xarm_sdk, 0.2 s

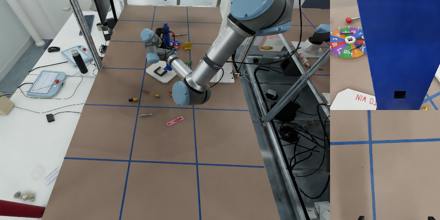R 449 -847 226, -2 -9 -100, -6 -99 9, 88. L 404 12 208, -41 -54 -74, -89 43 18, 41. Camera 383 1114 1006, 2 -57 -82, -100 -4 0
right.set_servo_cartesian([449.1, -846.6, 226.3, 175.0, 0.6, -3.3])
right.set_gripper_position(850)
left.set_servo_cartesian([404.1, 12.2, 208.1, 166.2, -40.8, -106.5])
left.set_gripper_position(401)

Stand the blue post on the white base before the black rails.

left.set_servo_cartesian([411.9, -24.4, 189.7, 179.3, -49.1, -127.2])
left.set_gripper_position(12)
